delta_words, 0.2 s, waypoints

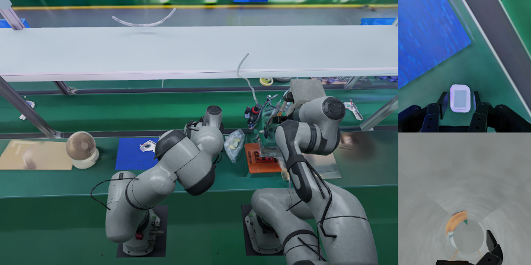R 393 825 547, 1 89 46, 100 -1 0, 88. L 86 1201 625, 0 100 0, 49 0 87, 43. Camera 1215, 1 86 51, 100 -2 0

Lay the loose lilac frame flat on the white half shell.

L right 0 close 41
